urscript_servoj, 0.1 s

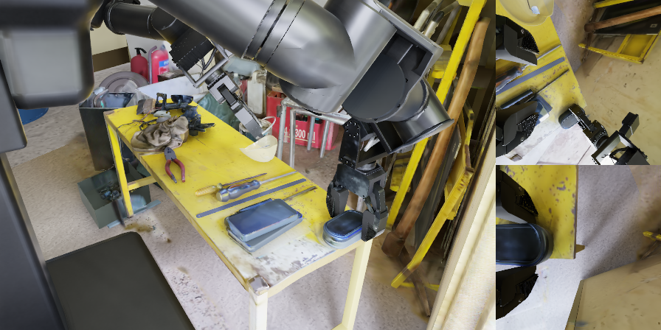R joints -57 -36 72 -58 -112 61 -41, 443 -265 7, 1 0 -100, 3 -100 0, 62. L joints -42 47 -69 -119 92 32 35, 379 -13 151, 40 -55 -74, -54 -79 30, 59. Camera -86 -667 535, 47 72 -51, 84 -55 0
servoj([-0.9882, -0.6309, 1.2489, -1.0162, -1.9536, 1.0692, -0.7142]) # right
rq_move(64) # right
servoj([-0.7274, 0.8283, -1.2010, -2.0827, 1.6089, 0.5647, 0.6136]) # left
rq_move(72) # left

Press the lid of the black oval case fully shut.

rq_move(73) # right
rq_move(71) # left
